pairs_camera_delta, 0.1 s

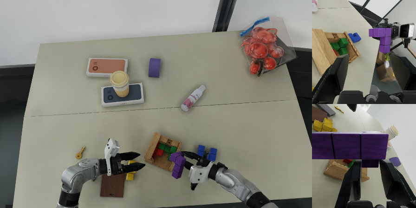R 90 181 920, -83 -31 46, 22 -94 -25, 23. L -55 185 902, 96 -13 27, 30 35 -89, 60. Camera 1058, -2 -43 -90

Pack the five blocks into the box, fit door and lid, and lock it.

R: position x=-4 y=-5 z=-16 rotation rx=+5.4 ry=-11.1 rz=+1.4 grip=-14 | L: position x=+28 y=-5 z=-6 rotation rx=-2.9 ry=+10.4 rz=+2.9 grip=+1
